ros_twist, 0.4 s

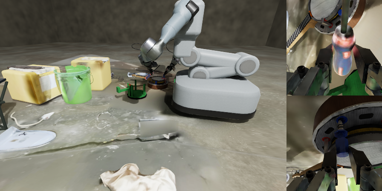R 164 -474 125, 57 28 -77, -45 90 -1, 18. L 272 -124 224, -4 -73 -68, -53 59 -60, 26. Camera 43 1275 603, 20 -89 -40, -98 -22 0

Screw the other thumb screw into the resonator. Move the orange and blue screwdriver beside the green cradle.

right_twist: {linear: {x: 0.002, y: 0.005, z: 0.000}, angular: {x: 0.00, y: 0.00, z: 0.00}}
right_gripper: {position: 0.000}
left_twist: {linear: {x: -0.082, y: -0.163, z: -0.009}, angular: {x: -0.27, y: 0.19, z: 0.01}}
left_gripper: {position: 0.000}
